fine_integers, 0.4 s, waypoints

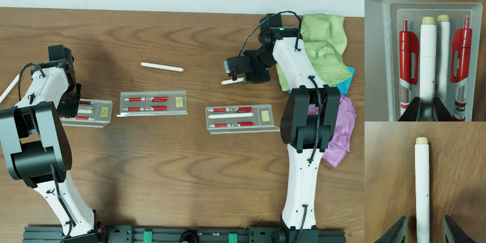R 500 -172 23, 5 27 -96, 97 21 11, 31. L 373 375 33, 0 26 -97, 100 -5 -2, 12. Camera 37 40 930, 32 -2 -95, 1 -100 2
49979,-17247,2287,-18557,-23425,-3760,3120,37252,37538,3280,-21274,-20284,-2629,1185

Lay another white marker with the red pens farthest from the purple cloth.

49794,-17063,1687,-18460,-23390,-3636,3116,37192,37525,3045,-21262,-20264,-2555,0
